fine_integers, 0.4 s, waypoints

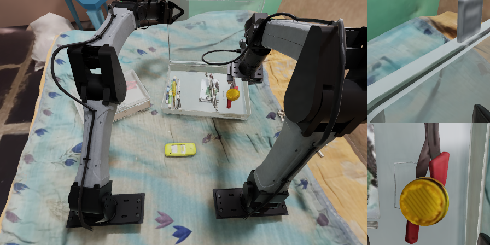R 407 -242 119, 25 -3 -97, -13 -99 0, 72. L 656 -11 249, 55 -79 -27, -78 -61 15, 61. Camera -34 -3 603, 49 -4 -87, -5 -100 1
40651,-24188,11889,30918,-1976,3928,7242,65576,-1056,24874,19356,-8149,13444,6110

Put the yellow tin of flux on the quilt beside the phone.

40785,-24215,6593,30022,-2134,3537,7166,65216,-1274,24973,19177,-8204,13146,6060
